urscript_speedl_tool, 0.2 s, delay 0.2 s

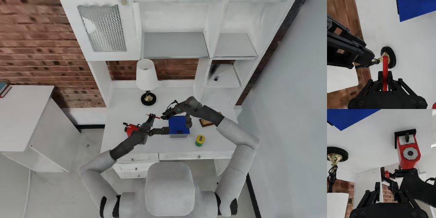R 6 958 611, -61 77 20, -40 -8 -91, 23. L -54 997 631, 26 50 82, -15 87 -48, 7. Camera 1195, 1 82 57, 100 -1 0

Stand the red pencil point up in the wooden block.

speedl(in_tool([0.000, 0.000, 0.000, -0.04, -0.11, 1.20]), a=5) # right
rq_move(170) # right
speedl(in_tool([0.000, 0.000, 0.000, 0.00, 0.00, 0.00]), a=5) # left
rq_move(255) # left
